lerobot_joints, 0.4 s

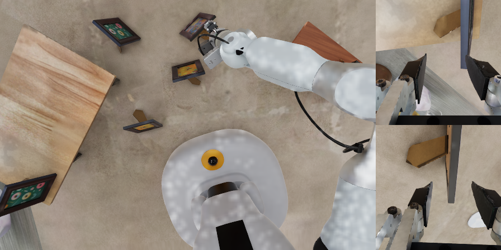R joints 31 69 -110 73 31 -18 -15, 615 -144 220, 41 8 -91, 82 39 41, 45. L joints 96 40 7 -47 -72 -19 75, 290 774 538, -13 3 -99, -81 -59 9, 44. Camera 467 -19 1162, -20 8 -98, -31 -95 -1
{"right_j1.pos": 31.1, "right_j2.pos": 69.2, "right_j3.pos": -110.3, "right_j4.pos": 73.2, "right_j5.pos": 31.0, "right_j6.pos": -18.3, "right_j7.pos": -15.4, "right_grip.pos": 47, "left_j1.pos": 96.5, "left_j2.pos": 39.6, "left_j3.pos": 6.6, "left_j4.pos": -46.9, "left_j5.pos": -72.3, "left_j6.pos": -18.5, "left_j7.pos": 75.2, "left_grip.pos": 46}

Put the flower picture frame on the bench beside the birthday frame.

{"right_j1.pos": 25.8, "right_j2.pos": 73.5, "right_j3.pos": -109.1, "right_j4.pos": 64.6, "right_j5.pos": 32.3, "right_j6.pos": -17.3, "right_j7.pos": -16.1, "right_grip.pos": 48, "left_j1.pos": 96.5, "left_j2.pos": 39.6, "left_j3.pos": 6.6, "left_j4.pos": -46.9, "left_j5.pos": -72.3, "left_j6.pos": -18.5, "left_j7.pos": 75.2, "left_grip.pos": 48}
